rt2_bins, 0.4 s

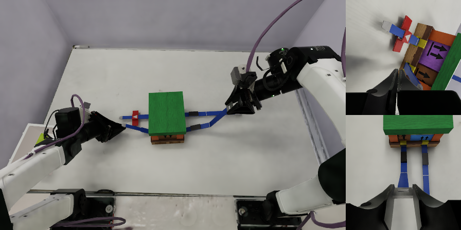R 297 -170 201, -6 81 -58, 100 8 0, 28. L 280 210 67, 63 -46 -62, 42 -47 78, 0. Camera 9 3 706, 45 1 -89, 2 -100 -1

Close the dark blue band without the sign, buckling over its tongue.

0 128 131 127 129 128 129 195 128 113 134 130 122 139 255
